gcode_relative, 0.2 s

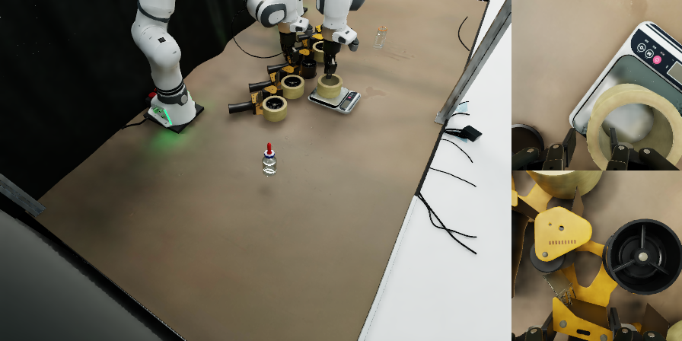R 268 -2 59, 6 10 -99, 84 -55 -1, 59. L 483 -55 91, 0 0 -100, 58 -81 0, 41. Camera 851 -1134 867, -37 48 -80, 84 54 -6

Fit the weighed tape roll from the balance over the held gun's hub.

T1 G91 G1 X-1.2 Y-1.9 Z0.8 A0.7 B-0.9 C0.0 S19.0
T2 G91 G1 X1.6 Y-0.3 Z-5.1 A0.0 B0.0 C0.0 S37.0
